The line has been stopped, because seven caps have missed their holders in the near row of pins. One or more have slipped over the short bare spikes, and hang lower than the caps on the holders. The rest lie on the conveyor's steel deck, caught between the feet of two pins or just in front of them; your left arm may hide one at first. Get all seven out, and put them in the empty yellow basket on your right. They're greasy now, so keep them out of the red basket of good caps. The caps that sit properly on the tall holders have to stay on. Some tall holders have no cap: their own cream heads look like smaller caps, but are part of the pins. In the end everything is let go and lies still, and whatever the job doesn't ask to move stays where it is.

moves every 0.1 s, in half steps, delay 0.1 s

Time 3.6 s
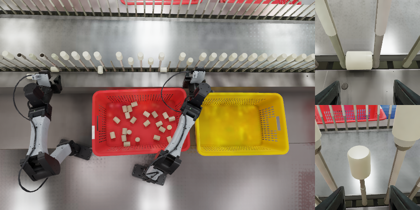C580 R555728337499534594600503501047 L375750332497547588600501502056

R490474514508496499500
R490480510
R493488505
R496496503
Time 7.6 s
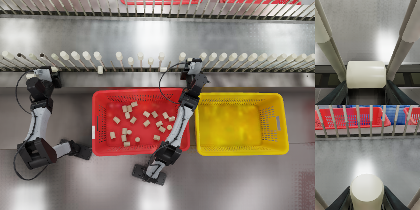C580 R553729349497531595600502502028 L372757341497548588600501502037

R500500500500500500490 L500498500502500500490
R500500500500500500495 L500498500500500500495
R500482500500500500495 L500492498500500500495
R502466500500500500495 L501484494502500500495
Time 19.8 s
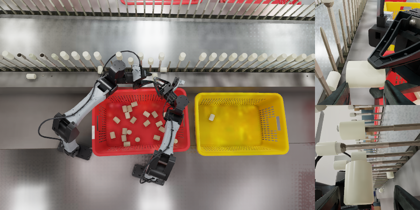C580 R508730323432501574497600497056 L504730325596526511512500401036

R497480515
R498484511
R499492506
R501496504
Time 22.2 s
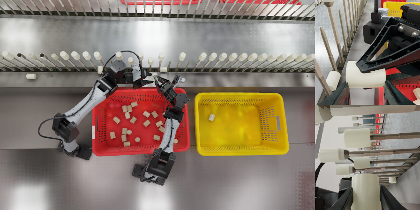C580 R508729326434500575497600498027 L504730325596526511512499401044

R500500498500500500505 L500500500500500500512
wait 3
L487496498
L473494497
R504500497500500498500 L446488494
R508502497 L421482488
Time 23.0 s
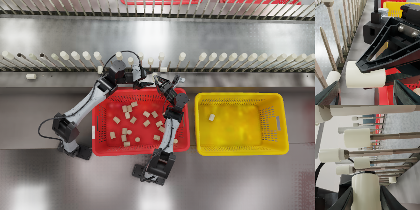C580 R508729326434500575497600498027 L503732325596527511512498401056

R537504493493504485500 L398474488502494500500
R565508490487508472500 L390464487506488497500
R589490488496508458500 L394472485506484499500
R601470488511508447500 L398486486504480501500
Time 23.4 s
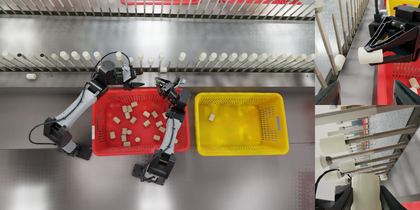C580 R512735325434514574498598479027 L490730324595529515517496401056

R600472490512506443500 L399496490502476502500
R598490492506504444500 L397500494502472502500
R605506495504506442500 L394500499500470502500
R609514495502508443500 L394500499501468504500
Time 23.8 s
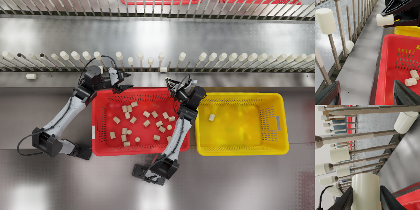C580 R527732322442533575519594473027 L474730322592530527529496404056

R610516488498508445500 L394502499499468504500
R609514482496508446500 L395508495499470504500
R608514476497508448500 L395512495497470505500
R607516473495508450500 L395514495497470505500
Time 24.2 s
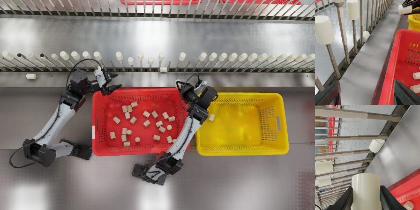C580 R541733319454548574537587467027 L459730321586532540543496410056

R604518467494508454500 L397514494497468505500
R603520461492508457500 L397514492497468505500
R599520454491508459500 L399516492495470505500
R597518450491508461500 L397516492496470503500
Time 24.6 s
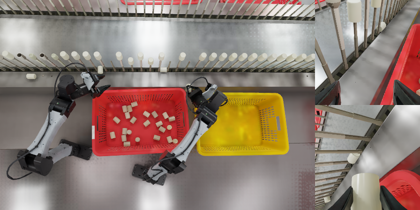C580 R555735313467559574551577461027 L444731320578535552556495418056

R592518445491508463500 L399518492497470505500
R589518441492508465500 L400520488497472505500
R584520436492508467500 L403518489497472505500
R579520429490508469500 L402520487497472507500
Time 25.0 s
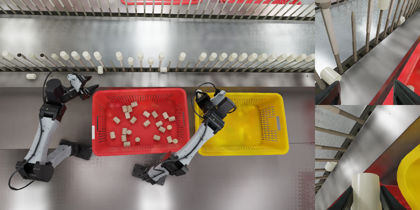C580 R569738305481566573561566456027 L429732320569537563569494428056

R572524426489506472500 L404520487497474507500
R568516425490506469500 L404520487499474506500
R564518425490506467500 L406520487499476506500
R560522426488506468500 L409522482499476506500
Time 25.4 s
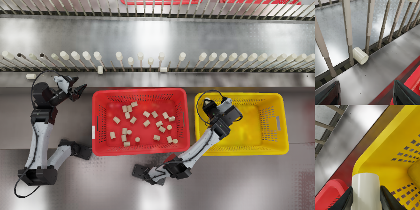C580 R580744296492571570565557450027 L413733320556540572580494441056

R556534429484506470500 L411520482499478506500
R553544432481506473500 L413520479499480506500
R549552434479504475500 L413520481499480506500
R545558437477504476500 L415518481499480506500
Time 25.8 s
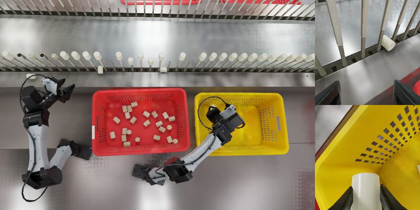C580 R588753288502577564570545444027 L397735319544543579589495454056

R542560442478504478500 L417518480499480504500
R536566443476506478500 L417516480499480504500
R535568445474506480500 L418516482499480504500
R532572443472506483500 L418516484497480507500
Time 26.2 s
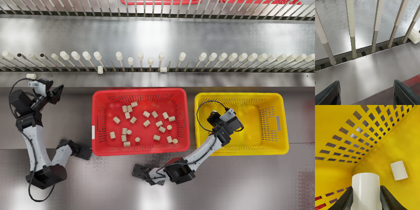C580 R593763283510582557572533440027 L384736317533545583594496466056

R537572445474506482500 L416516487497480507500
R536582443473506485500 L413512489497478507500
R534590441471508487500 L411506490499478506500
R534598443469508487500 L411502490499478508500
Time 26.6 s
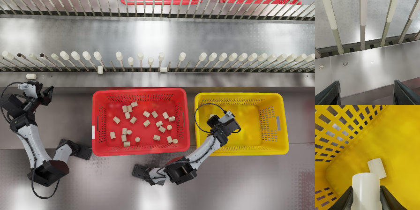C580 R599773277521585548574518435027 L369740316519548585598496481056

R529598446470508491500 L409506492499478508500
R523592447471506495500 L410508496499478508500
R515566457477504498500 L436504497499484508500
R513550461484504499500 L444508506501486508500
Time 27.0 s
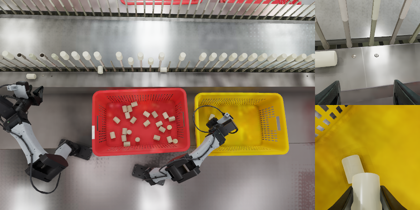C580 R603784273527588538573508432027 L356742315509551586600496492056

R510542466486504499500 L448508514501488508500
R508544468486504501500 L446516516499488506500
R504542469488504502500 L461512507499490504500
R501538471489502504500 L469506510501492504500
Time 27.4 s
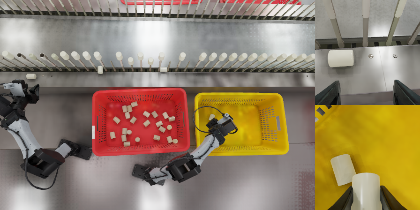C580 R604785273529589536573505431027 L351745318505551586600498495056

R499534472491502504500 L474504511503492504500
R501532473491502504500 L474508515503494504500
R501534473491502504500 L480510512500494502500
R501532473491502504500 L483510509
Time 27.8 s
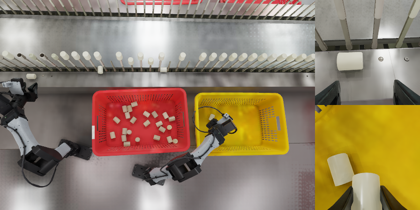C580 R604786272529589535573503431027 L347747321502551586600500498056

R500528478492502503500 L485508509
R499522484494502503500 L488506510
R499520484494502503500 L490506512
R500516488 L494502509
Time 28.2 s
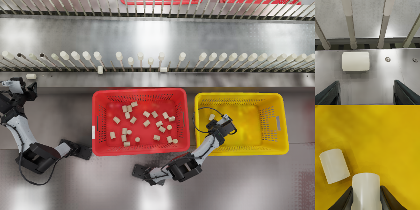C580 R604788270528590533572503431027 L345749322501551586600500499056

R501512492 L495498505
R499506496 L496494503
L496494501
L496494501
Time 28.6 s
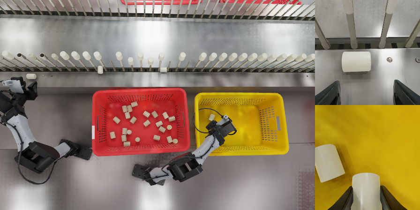C580 R604790269528591532572502430027 L345750323501552586600499499056

L496494501
L496494501
L498496500
L498496500
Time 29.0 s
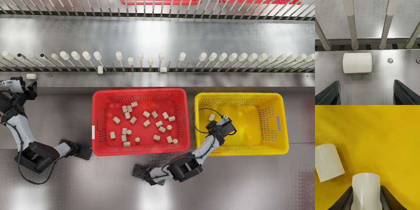C580 R604790269528591532572502430027 L345749323500551586600500500056

hold
R500498500500500500521
R500498500500500500521
R500498500500500500512
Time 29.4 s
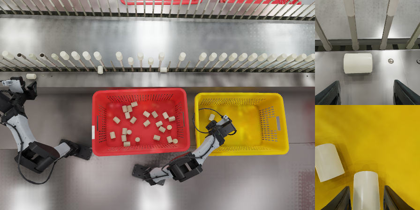C580 R604790269528591532572502430047 L345749323500551586600500500056

hold
hold
hold
R495482505502498500509
R489464508504496499509
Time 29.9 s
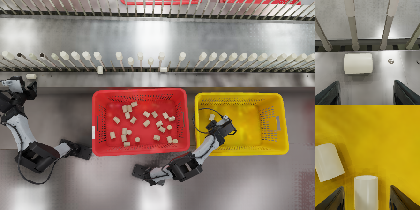C580 R604790269528591531572502430052 L345749323500551586600500500056

R482436515508494497505
R482406524511492492500
R482374534516490487500
R485352543521488482500
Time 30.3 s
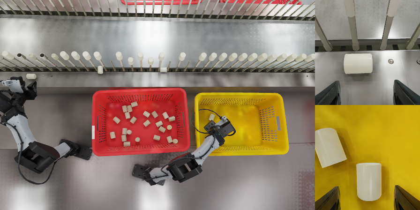C580 R600789267523593529572504430056 L345749323500551586600500500056

R483344552523486480500
R477348553523486482500
R473354552521486484500
R470356550521486484500
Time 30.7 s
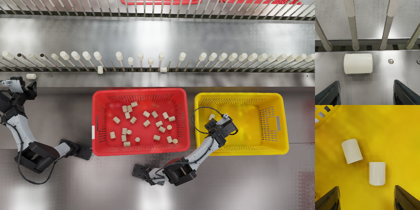C580 R598774270526591534574504433056 L345749323500551586600500500056

R465358553523484484500
R459358554523484484500
R449364556524482486500
R442370559526480485500
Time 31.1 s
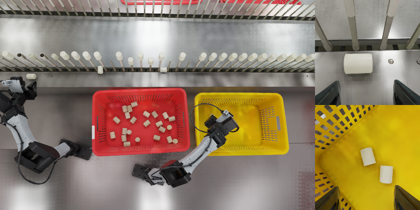C580 R593760275526588540578505438056 L345749323500551586600500500056

R432382563526478485500
R426390562526478487500
R418402564526478487500
R414412564526478489500
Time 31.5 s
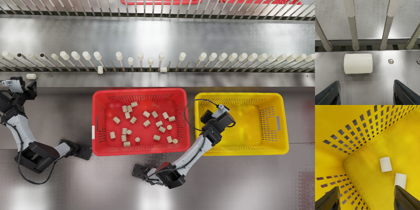C580 R584751283525584549585505447056 L345749323500551586600500500056

R410430563525478491500
R405452558521478494500
R404468556520478496500
R404470554520478496500
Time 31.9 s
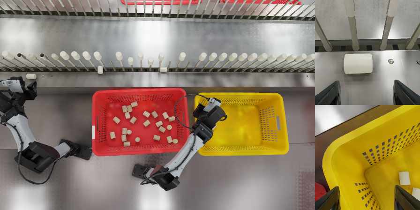C580 R573746293524578558590504458056 L345749323500551586600500500056

R404468554520478498500
R404466552520478498500
R404464552520478498500
R403466550520478496500
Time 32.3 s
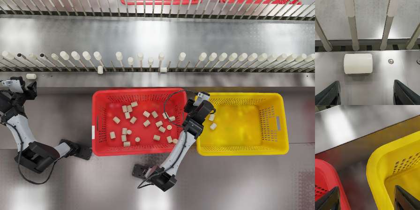C580 R560747302518574565595505468056 L345749323500551586600500500056

R403466550520478496500
R403466548520478498500
R405468546518478499500
R405466546518478499500
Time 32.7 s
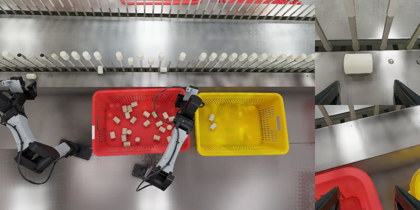C580 R549747310513569571598504479056 L345749323500551586600500500056

R405466546520478498500
R405470546518478499500
R409480547516480499500
R412486551514480499500
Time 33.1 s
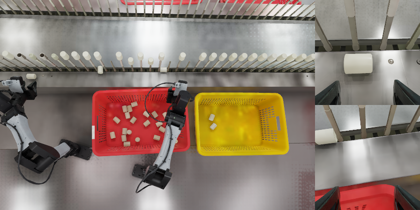C580 R537745318506563577600502491056 L345749323500551586600500500056

R437496534509486503500
R450514536505490503500
R458514540505492503500
R453518543505492503500
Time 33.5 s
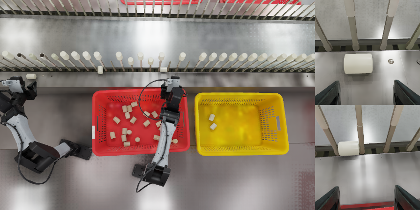C580 R528745325501559581600501498056 L345749323500551586600500500056

R461510531503494504500
R471498530504496501500
R477490529506498501500
R477488533508498501500
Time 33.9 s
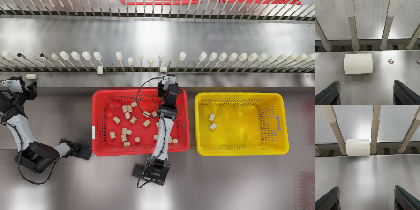C580 R525750328498561579600502501056 L345749323500551586600500500056

R477482533509498503500
R479476530511498502500
R481472532511498502500
R479470532510498500500
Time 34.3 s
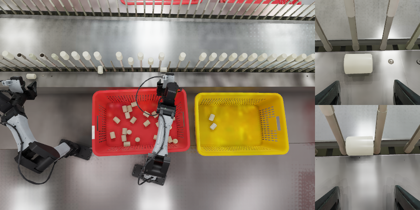C580 R524754330498561579600502501056 L345749323500551586600500500056

R479472532510498500500
R478468526510498500500
R482466522511500502500
R483460519513500502500
